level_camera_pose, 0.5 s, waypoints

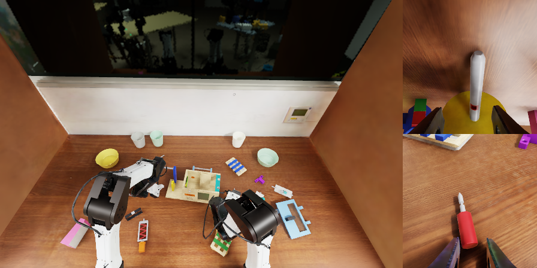R 180 874 385, 42 46 78, 88 -2 -47, 19. L -300 842 402, -60 80 1, 3 3 -100, 38. Camera 886, 2 73 69, 100 -3 0
R545718346542546578588498453019 L425710350440580501503503400038

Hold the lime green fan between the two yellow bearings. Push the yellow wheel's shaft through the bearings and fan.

R542707336543551574588494452020 L431701351447585499520511403038
